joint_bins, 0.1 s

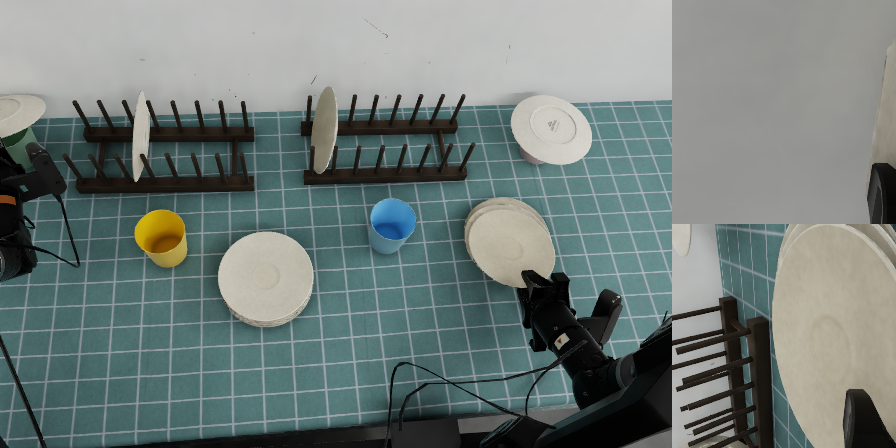R joints -58 109 -14 -63 -60 94, 268 -417 64, 85 6 -53, -53 2 -85, 28. L joints 11 117 -52 -8 -56 93, 513 419 144, 95 29 -15, -14 -4 -99, 4. Camera -1 -6 910, 42 -11 -90, -7 -99 9

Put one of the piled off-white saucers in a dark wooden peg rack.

128 128 128 128 128 128 71 129 128 128 130 128 127 0
